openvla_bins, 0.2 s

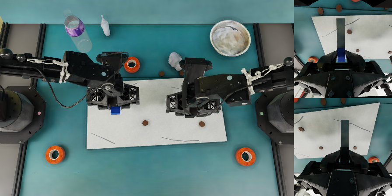R 131 41 714, 2 29 96, 100 1 -2, 25. L -101 24 727, -2 34 94, 100 -3 3, 27. Camera 792, -1 -29 -96

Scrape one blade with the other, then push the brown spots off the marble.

128 141 124 128 127 128 0 131 136 125 126 128 129 0
